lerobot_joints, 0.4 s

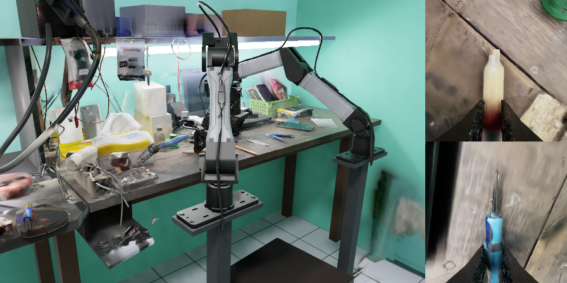R joints 21 145 126 -72 8 97, 460 -153 17, 4 -13 -99, -97 -24 0, 17. L joints -39 126 90 -49 -25 -79, 375 95 22, 32 28 -91, 64 -76 -1, 18. Camera -567 785 416, 75 -60 -30, -62 -78 1
{"right_j1.pos": 21.0, "right_j2.pos": 145.3, "right_j3.pos": 126.4, "right_j4.pos": -71.5, "right_j5.pos": 7.8, "right_j6.pos": 96.9, "right_grip.pos": 18, "left_j1.pos": -39.2, "left_j2.pos": 126.0, "left_j3.pos": 89.9, "left_j4.pos": -49.5, "left_j5.pos": -24.6, "left_j6.pos": -78.7, "left_grip.pos": 19}

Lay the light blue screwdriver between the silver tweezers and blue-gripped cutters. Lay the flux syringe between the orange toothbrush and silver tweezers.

{"right_j1.pos": 21.5, "right_j2.pos": 139.5, "right_j3.pos": 126.1, "right_j4.pos": -76.9, "right_j5.pos": 7.9, "right_j6.pos": 97.3, "right_grip.pos": 5, "left_j1.pos": -39.8, "left_j2.pos": 123.1, "left_j3.pos": 95.7, "left_j4.pos": -58.6, "left_j5.pos": -24.2, "left_j6.pos": -79.6, "left_grip.pos": 8}
